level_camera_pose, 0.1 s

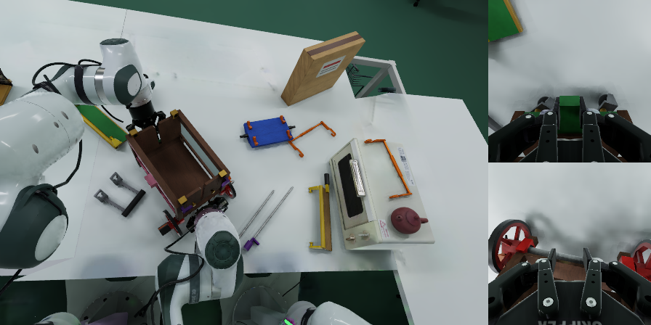R 23 804 216, -9 87 48, -76 25 -60, 43. L -177 813 462, 20 94 -27, 79 1 61, 25. Camera 868, 17 89 43, 98 -19 0
R506701304491587548424525440043 L456703365520594473579501561025

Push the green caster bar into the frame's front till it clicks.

R506701304491587548424525440044 L457704365518595475578502562000
